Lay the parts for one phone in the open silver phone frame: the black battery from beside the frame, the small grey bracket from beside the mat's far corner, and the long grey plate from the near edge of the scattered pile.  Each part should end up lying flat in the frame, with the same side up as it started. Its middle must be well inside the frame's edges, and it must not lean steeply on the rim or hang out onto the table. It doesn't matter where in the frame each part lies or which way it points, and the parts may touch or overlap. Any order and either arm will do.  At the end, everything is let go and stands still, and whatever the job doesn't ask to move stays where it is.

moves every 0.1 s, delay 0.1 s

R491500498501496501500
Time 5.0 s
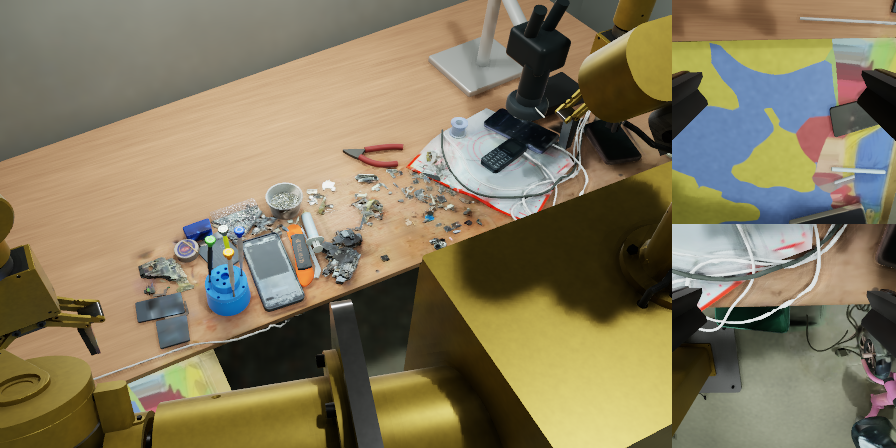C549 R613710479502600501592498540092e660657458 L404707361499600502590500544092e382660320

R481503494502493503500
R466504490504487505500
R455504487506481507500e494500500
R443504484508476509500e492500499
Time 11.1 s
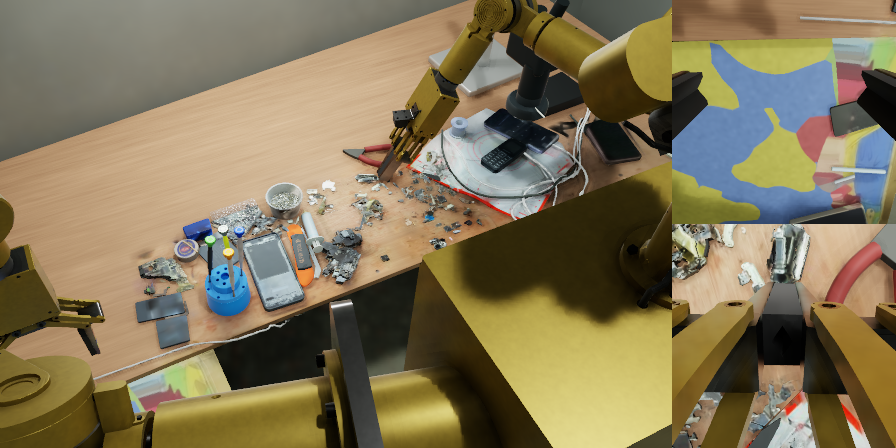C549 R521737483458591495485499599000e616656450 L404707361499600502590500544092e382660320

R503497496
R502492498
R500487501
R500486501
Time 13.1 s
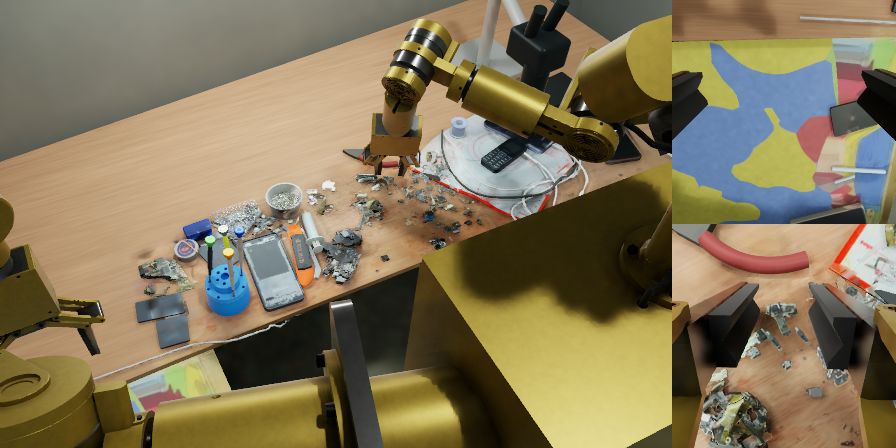C549 R525734485502589545600500494033e588655425 L404707361499600502590500544092e382660320

hold
hold
R500500500500500500481
R500500500500500500482
R500500500500500500488
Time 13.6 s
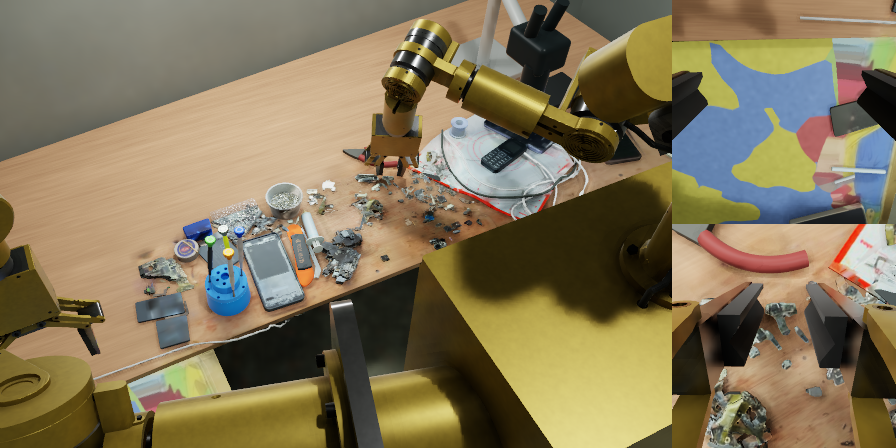C549 R525734485502589545600500494014e588655425 L404707361499600502590500544092e382660320

hold
hold
hold
R499504502501500500500
R499507503502500500500
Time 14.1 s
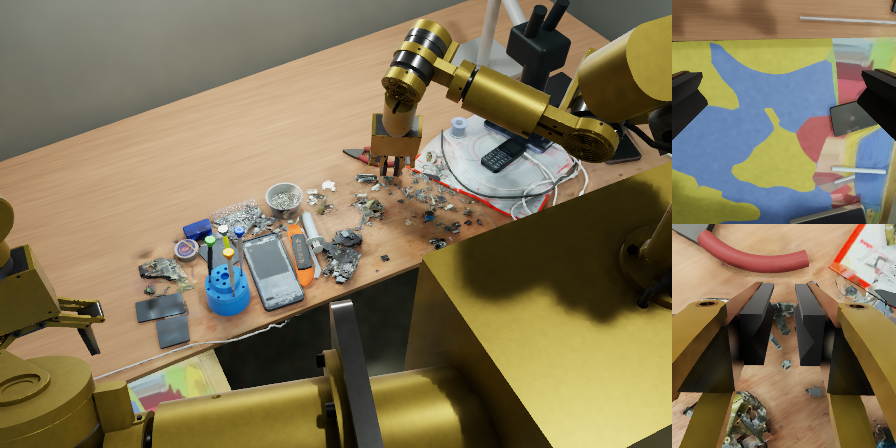C549 R525734486502589546600500494014e588655425 L404707361499600502590500544092e382660320

R500508501
R500507500
R500505500
R500503500
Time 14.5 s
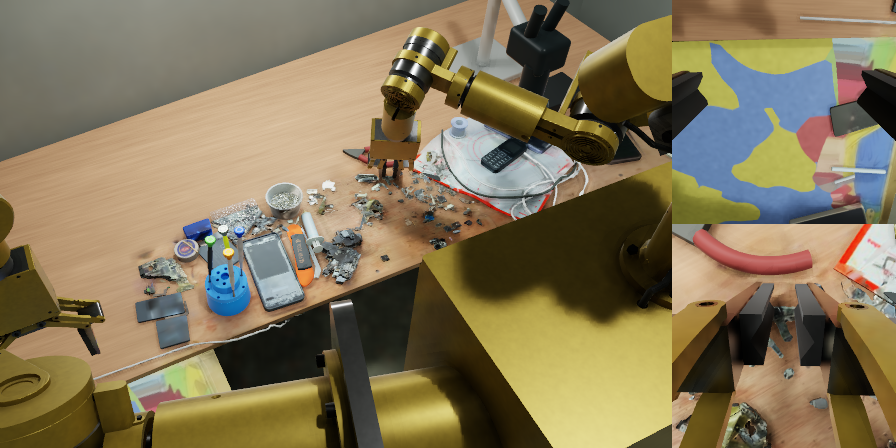C549 R525737486502588547600501494015e587656424 L404707361499600502590500544092e382660320

R500501500500500500493
R501501499500500500492
R501501499500500500493
hold
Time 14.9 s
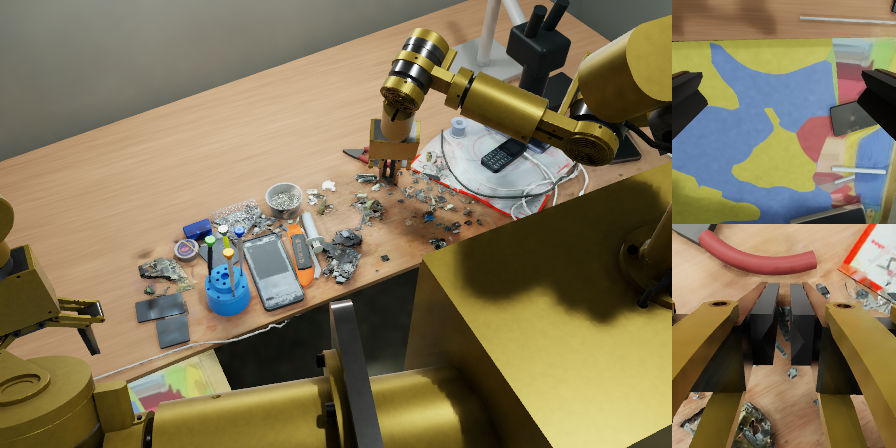C549 R524737486502588548600501494007e587656424 L404707361499600502590500544092e382660320

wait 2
R501497500
R501493500
R499487499
R498483499
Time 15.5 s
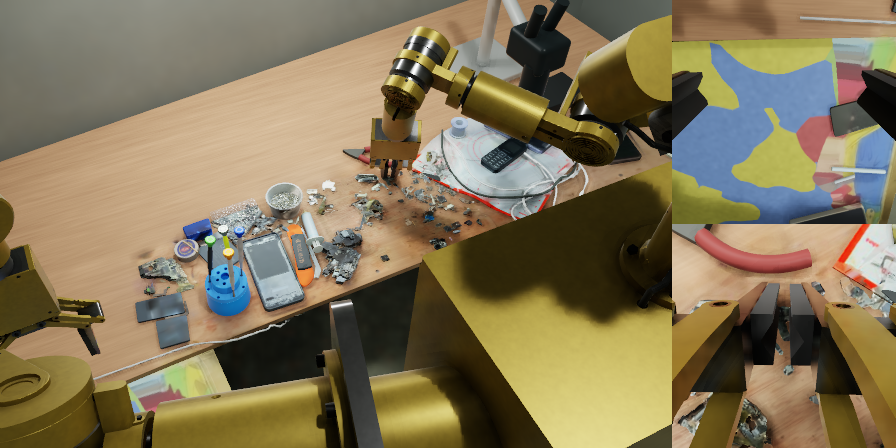C549 R525736485503588547600500494007e587656424 L404707361499600502590500544092e382660320

R496482497e497488504
R493481495e495486503
R491482494
R489486491
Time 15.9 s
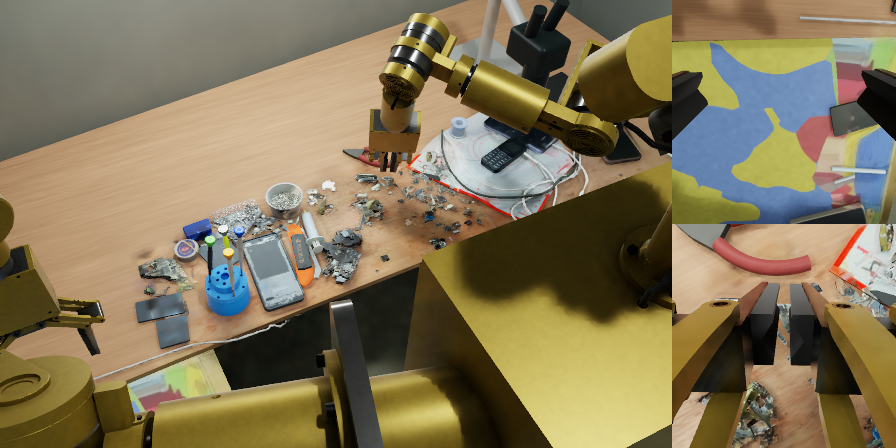C549 R523729483503588547600500494007e586653425 L404707361499600502590500544092e382660320

R492492493
R496496497
hold
hold
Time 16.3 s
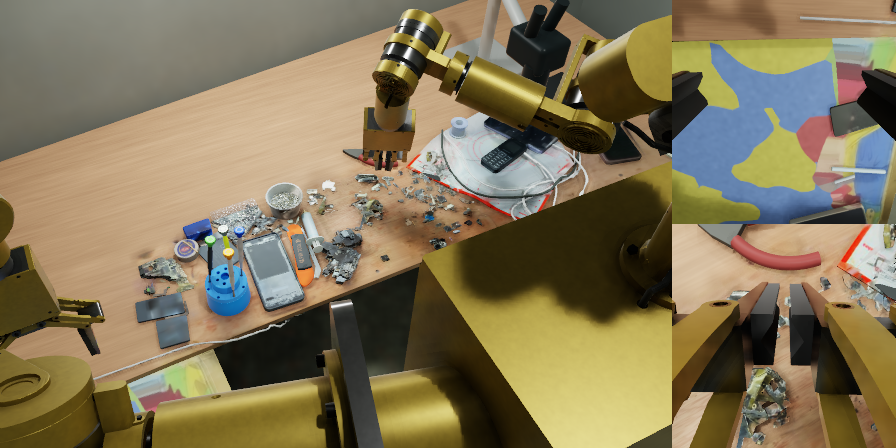C549 R521727482502588547600500495007e585651424 L404707361499600502590500544092e382660320

hold
R507510509500500500528
R515521517500500500528
R513522512500500499519
R506518504
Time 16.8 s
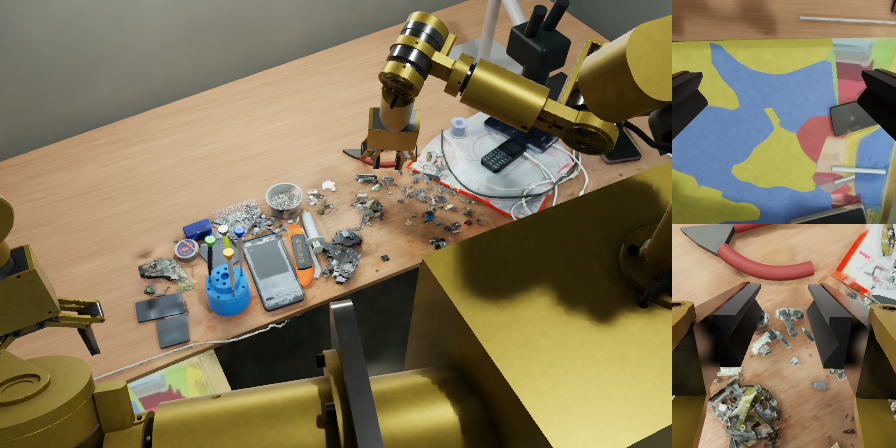C549 R525732486503588547600500494033e587653426 L404707361499600502590500544092e382660320

R501508500
R501503499
hold
hold
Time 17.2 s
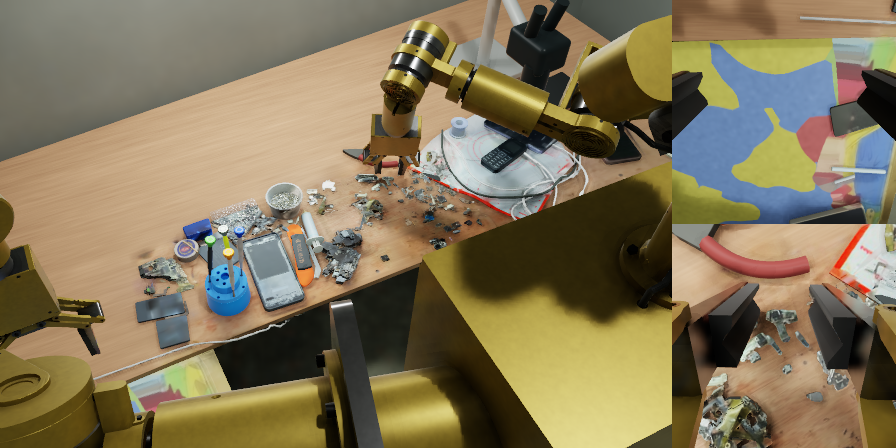C549 R525734486503588547600500494033e588654426 L404707361499600502590500544092e382660320

hold
hold
R500500500500500500467
R500500500500500500467
R500500500500500500479
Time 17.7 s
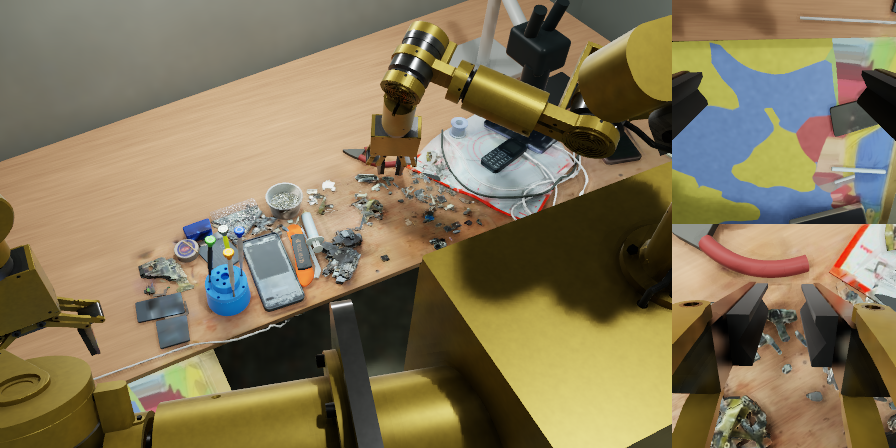C549 R525734486503588547600500494012e588654426 L404707361499600502590500544092e382660320

R500500500
hold
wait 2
R499503501499502500500
R499506500498503500500
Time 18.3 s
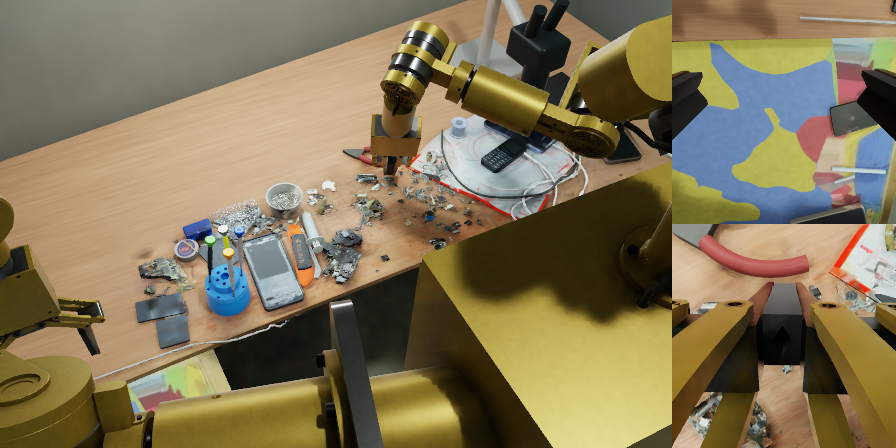C549 R525736486504589546600499493000e587654425 L404707361499600502590500544092e382660320

R498505499
R498504500
R500504500
R500503499
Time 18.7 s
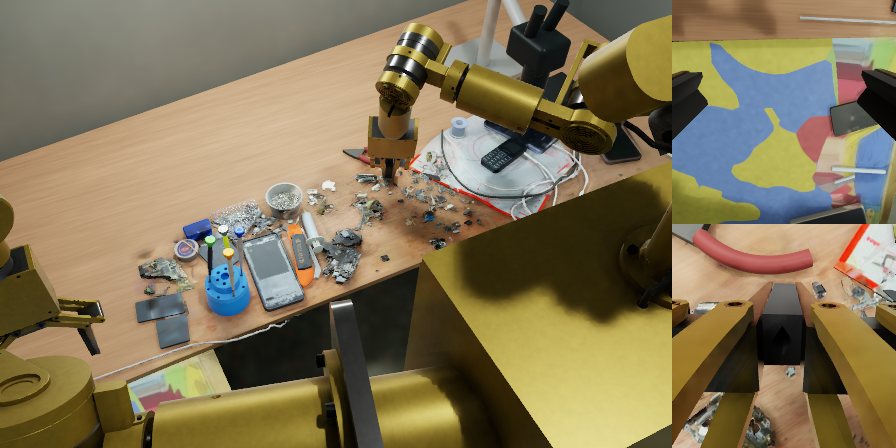C549 R524737486504589546600500492000e586652425 L404707361499600502590500544092e382660320

hold
R500502500
R502501499500497500500
R504501497500494500500
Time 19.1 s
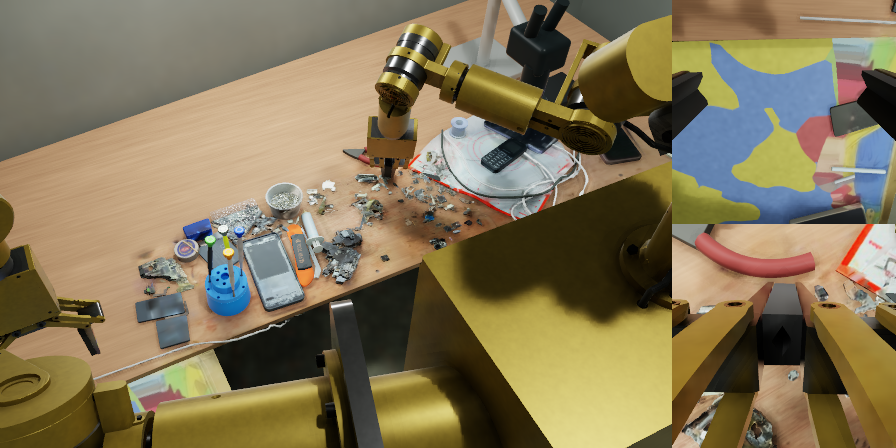C549 R523736486502589546600501494000e587653425 L404707361499600502590500544092e382660320

R507503498500493500500
R507502498500492500500e521517512
R505497500500496500500e513506510
R504491503
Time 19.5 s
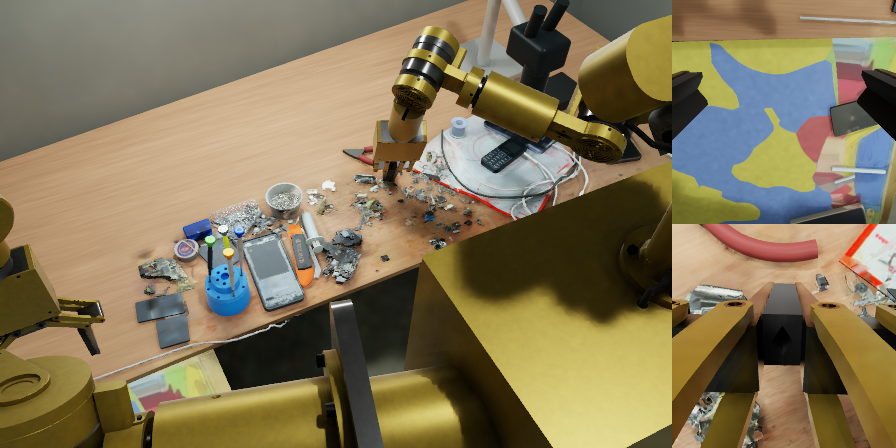C549 R525737484498589545600501503000e592659428 L404707361499600502590500544092e382660320

R501487502
R500486501
R500490500498503500534
R500495500496507500534
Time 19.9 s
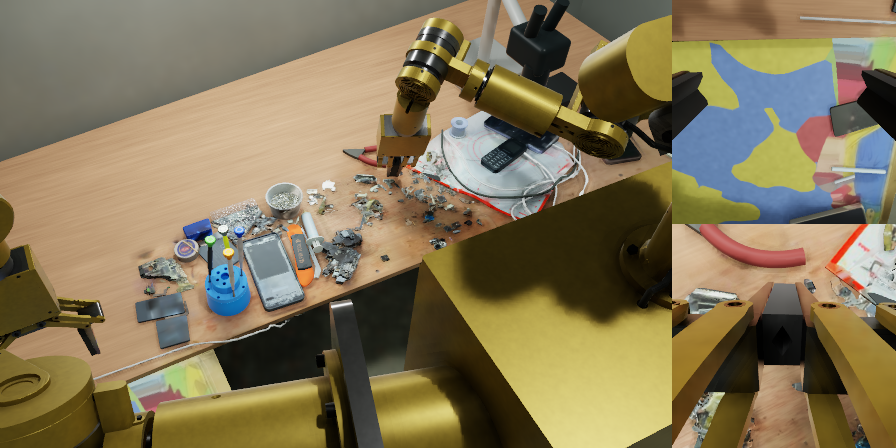C549 R526733485499589545600500502003e593658429 L404707361499600502590500544092e382660320

R499502500497505500528
R498508499499501500509
R500507500
R500503500
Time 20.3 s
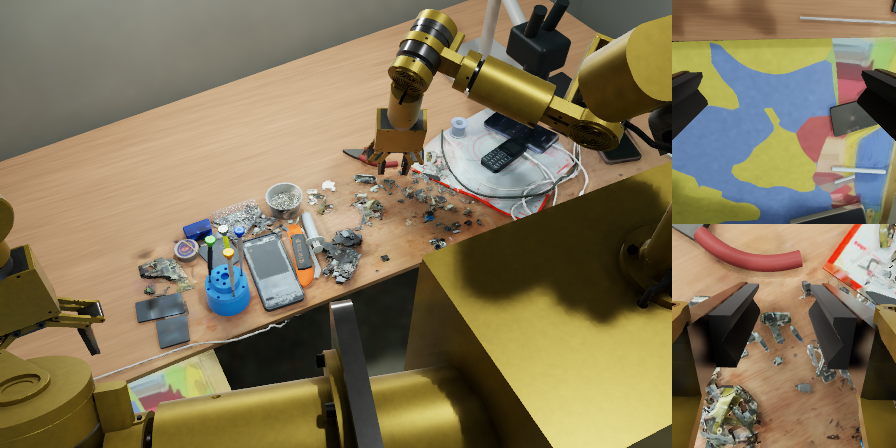C549 R526734485501591542600500497033e590654429 L404707361499600502590500544092e382660320

hold
hold
hold
hold
R500500499500500500467
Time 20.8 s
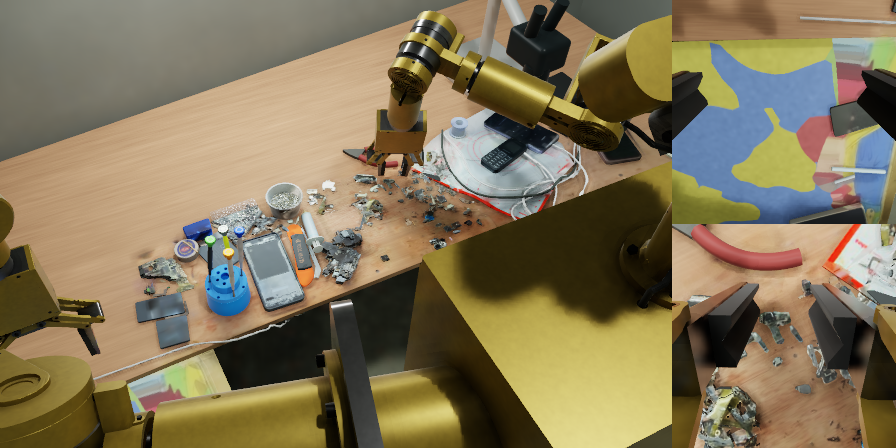C549 R526734485502591542600500497033e590654429 L404707361499600502590500544092e382660320

R500500500500500500467
R500500500500500500478
hold
hold
